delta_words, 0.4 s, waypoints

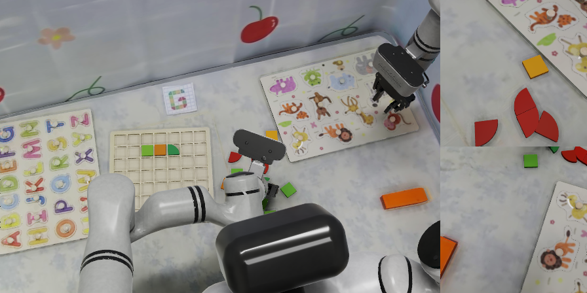R 339 1080 538, -14 98 -10, -60 0 80, 30. L 83 1189 398, 15 91 38, 93 0 -37, 35. Camera 1212, 0 93 37, 100 0 0

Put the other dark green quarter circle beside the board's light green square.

R right 0 close 1 L right 3 down 8 away 2 tipaway 0 close 4
